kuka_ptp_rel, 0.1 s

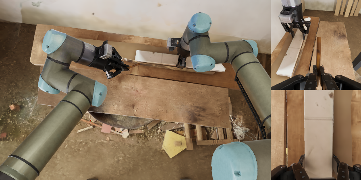R joints 95 -45 69 -114 -88 103, 739 -185 53, -1 4 -100, 99 -11 -1, 56. L joints 66 -60 90 -143 -130 -122, 640 71 197, 0 -71 -71, -100 0 1, 7. Camera 336 25 973, 26 0 -97, 0 -100 0

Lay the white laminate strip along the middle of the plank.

R: PTP_REL {A1 -0.04, A2 0.06, A3 0.12, A4 -0.11, A5 0.00, A6 -0.05}
R: GRIP(16.7)
L: GRIP(0.5)
